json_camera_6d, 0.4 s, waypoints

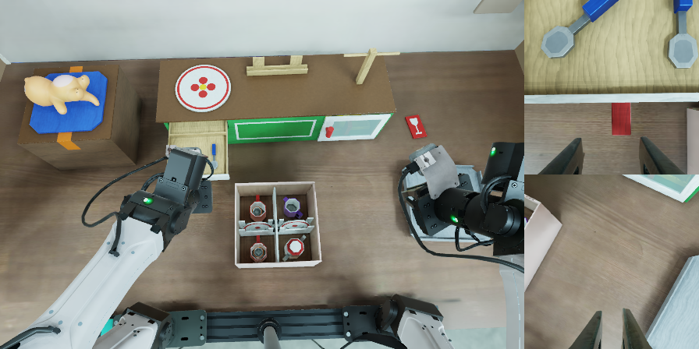R 276 39 586, -24 -12 96, 88 -44 16, 9. L -154 35 703, -4 -11 99, 100 -3 4, 33. Camera 791, 0 -35 -94
{"right": {"position": [0.276, 0.039, 0.586], "rotation": [-0.405, -0.890, -0.208, 0.883, -0.440, 0.165], "gripper": 0.009}, "left": {"position": [-0.154, 0.035, 0.703], "rotation": [-0.027, -0.993, -0.113, 0.999, -0.032, 0.037], "gripper": 0.033}}

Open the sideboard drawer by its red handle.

{"right": {"position": [0.276, 0.039, 0.586], "rotation": [-0.405, -0.890, -0.209, 0.882, -0.440, 0.166], "gripper": 0.009}, "left": {"position": [-0.163, 0.000, 0.656], "rotation": [0.219, -0.965, -0.146, 0.970, 0.231, -0.072], "gripper": 0.034}}
